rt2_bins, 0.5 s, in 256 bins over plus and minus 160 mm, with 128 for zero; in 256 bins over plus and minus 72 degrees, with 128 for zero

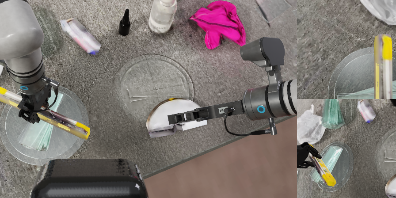R 277 -191 164, 14 66 -74, 35 -73 -59, 62. L 323 99 89, 1 0 -100, 89 -45 1, 30. Camera 4 4 864, 40 -16 -90, -7 -99 15

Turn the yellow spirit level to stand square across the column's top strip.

0 128 128 128 128 128 128 0 128 128 157 128 128 128 127
